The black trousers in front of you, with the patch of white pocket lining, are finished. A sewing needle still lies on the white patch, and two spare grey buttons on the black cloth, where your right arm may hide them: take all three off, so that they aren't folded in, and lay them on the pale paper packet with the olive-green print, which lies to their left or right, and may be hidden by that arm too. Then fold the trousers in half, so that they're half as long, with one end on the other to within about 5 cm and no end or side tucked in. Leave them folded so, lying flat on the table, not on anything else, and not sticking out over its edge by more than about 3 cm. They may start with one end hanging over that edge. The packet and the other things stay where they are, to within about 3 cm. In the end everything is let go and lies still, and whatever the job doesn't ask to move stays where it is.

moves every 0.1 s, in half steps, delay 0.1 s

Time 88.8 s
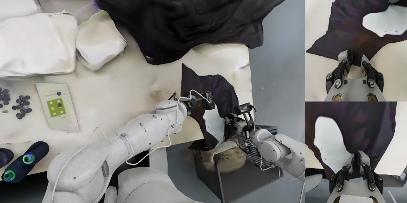C608 R656679231491593536597500525007e681550176 L609677249575564518523501403014e494606209

L483526481496502506500
L483526483496502506500
L483528483496502506500
L483528483495502508500
R501482522484498499500 L483528483495502508500
R503466544470496496500 L483528483495502508500
R501468550484498497500 L483528483496502506500
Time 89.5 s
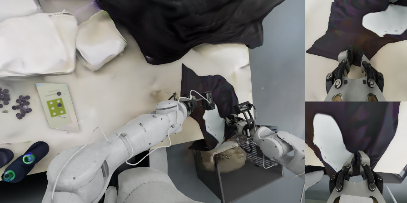C608 R657677231492597522596502526007e681552177 L609677249575564518522501403014e494606209

R499476568488498499500 L483528483496502506500
R502488564476496498500 L483528483495502508500
R502484592480498497500 L483526483495502508500
R500490588480498497500 L483526483495502508500
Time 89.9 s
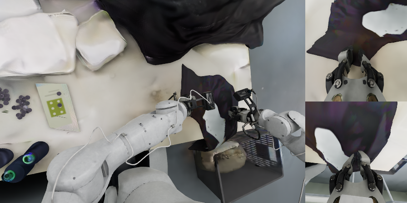C608 R658675241494600506596504528007e679561180 L609677249575564518522501402014e492607209

R499496574484498499500 L463506482495502508500
R498498566488500501500 L441484480495504508500
R501498548492500499500 L447478488498502506500
R499502538 L450470495500502502508
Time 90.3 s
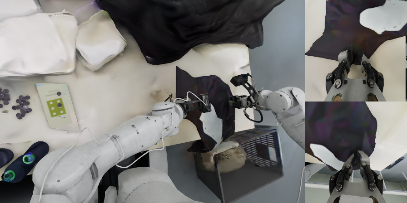C608 R658675251495600494596506529007e675575187 L600677246571569515520500402014e485607209

R500508530 L446464494500504498508
R500512524 L434468496500504500506
R499506518 L462476497
R499502510 L462478495500502498507e459498485
